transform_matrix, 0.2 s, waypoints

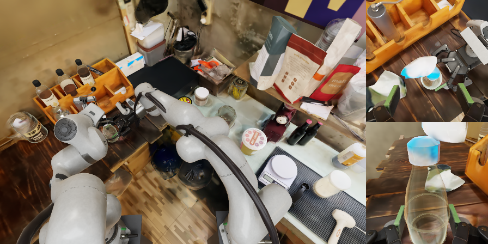R 461 333 165, -58 78 -24, 80 60 -1, 63. L 427 340 314, 62 9 -78, 16 -99 1, 86. Camera -127 -23 1100, 57 -3 -82, -4 -100 1
right matrix: -0.136 0.801 -0.582 0.461 0.192 0.598 0.778 0.333 0.972 -0.006 -0.235 0.165; gripper: 0.063
left matrix: 0.770 0.157 0.619 0.427 0.130 -0.988 0.088 0.340 0.625 0.012 -0.781 0.314; gripper: 0.086

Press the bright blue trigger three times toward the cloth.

right gripper: 0.024
left matrix: 0.744 0.236 0.625 0.424 0.181 -0.972 0.151 0.340 0.643 0.000 -0.766 0.307; gripper: 0.085
